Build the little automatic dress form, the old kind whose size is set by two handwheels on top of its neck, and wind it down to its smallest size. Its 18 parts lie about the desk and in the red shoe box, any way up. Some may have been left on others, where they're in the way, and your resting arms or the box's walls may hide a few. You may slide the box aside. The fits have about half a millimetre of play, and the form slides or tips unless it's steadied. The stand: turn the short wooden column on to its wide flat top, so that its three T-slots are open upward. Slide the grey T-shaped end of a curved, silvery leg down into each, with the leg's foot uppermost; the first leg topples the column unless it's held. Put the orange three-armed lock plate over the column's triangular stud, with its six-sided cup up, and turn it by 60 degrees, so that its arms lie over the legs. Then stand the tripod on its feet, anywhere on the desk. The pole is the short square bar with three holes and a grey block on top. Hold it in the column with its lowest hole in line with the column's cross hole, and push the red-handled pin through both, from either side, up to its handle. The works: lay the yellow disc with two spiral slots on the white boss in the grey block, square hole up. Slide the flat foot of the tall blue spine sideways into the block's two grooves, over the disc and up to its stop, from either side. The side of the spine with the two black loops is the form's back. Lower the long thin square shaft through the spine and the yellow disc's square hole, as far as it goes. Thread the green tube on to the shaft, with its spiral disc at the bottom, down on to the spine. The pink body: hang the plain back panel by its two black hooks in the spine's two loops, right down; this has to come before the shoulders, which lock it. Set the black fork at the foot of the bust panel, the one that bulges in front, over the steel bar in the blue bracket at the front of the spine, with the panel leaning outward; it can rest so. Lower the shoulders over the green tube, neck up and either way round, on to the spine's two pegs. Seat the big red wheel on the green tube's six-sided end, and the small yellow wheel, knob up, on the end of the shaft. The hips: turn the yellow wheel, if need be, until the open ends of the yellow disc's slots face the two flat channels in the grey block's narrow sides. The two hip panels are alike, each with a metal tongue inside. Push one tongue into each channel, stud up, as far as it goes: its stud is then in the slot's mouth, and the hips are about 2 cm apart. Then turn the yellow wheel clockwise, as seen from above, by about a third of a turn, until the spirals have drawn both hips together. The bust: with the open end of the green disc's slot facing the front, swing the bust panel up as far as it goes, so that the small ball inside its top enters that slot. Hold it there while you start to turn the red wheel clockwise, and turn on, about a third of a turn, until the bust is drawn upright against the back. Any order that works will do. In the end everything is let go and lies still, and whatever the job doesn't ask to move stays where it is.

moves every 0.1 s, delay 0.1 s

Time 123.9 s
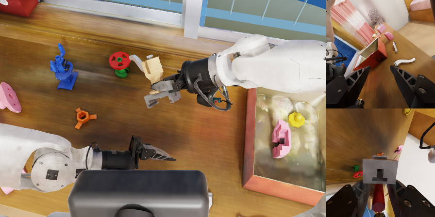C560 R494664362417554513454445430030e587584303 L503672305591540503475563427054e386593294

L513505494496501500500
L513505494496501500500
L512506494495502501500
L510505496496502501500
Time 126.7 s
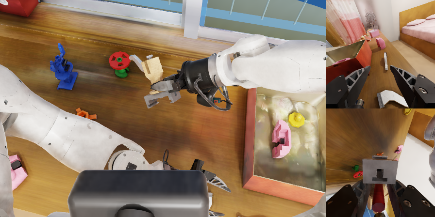C560 R494664362417554513454445430030e587584303 L536690290588540476464525410054e421612319

L510507495496502501500
L510508495496501500500
L511509495496501500500
L511508494496501501500
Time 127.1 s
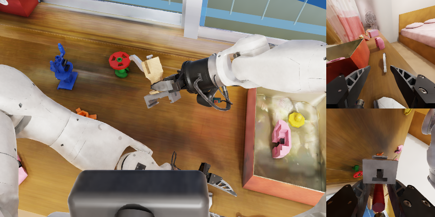C560 R494664362417554513454445430030e587584303 L540693288588539472463519409054e425616319

L511508495496501501500
L511509495496502501500
L511508495496502500500
L510507496496501500500
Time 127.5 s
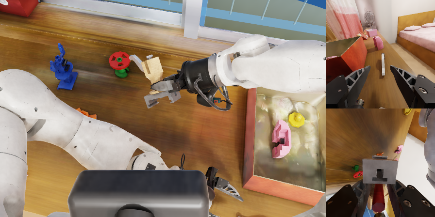C560 R494664362417554513454445430030e587584303 L545696286587538468461513409054e430620320

L508507496497501501500
L508506496497501500500
L507506496
L506506497498501501500
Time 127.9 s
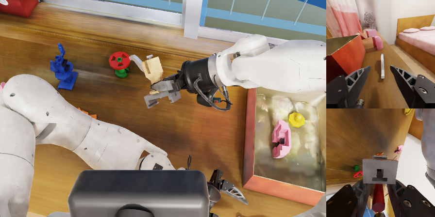C560 R494664362417554513454445430030e587584303 L548699285586537466460509409054e434623319

L506504497497501501500
L506504497
L505504497498501500500
L505503497
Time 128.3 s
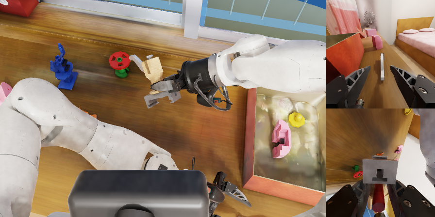C560 R494664362417554513454445430030e587584303 L550701284586536464459506409054e436626319

L505503498499500500500
L504502497498500500500
L504502498
L504502498
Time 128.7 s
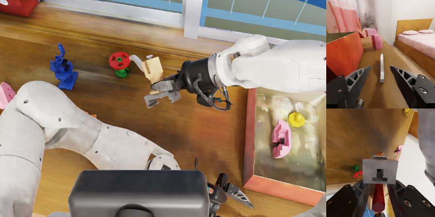C560 R494664362417554513454445430030e587584303 L552703283586536463460504409054e438627318

L503502497499501500500
L503502497498501500500
L504502497
L504502497499501500500
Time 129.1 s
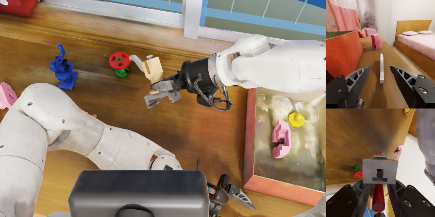C560 R494664362417554513454445430030e587584303 L553704283586535463459502409054e439629318

L503502498
L503502498498501500500
L504502497
L504502498
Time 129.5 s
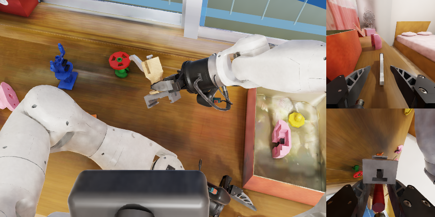C560 R494664362417554513454445430030e587584303 L554705282585535461458501409054e440630318

L502500498
hold
hold
hold
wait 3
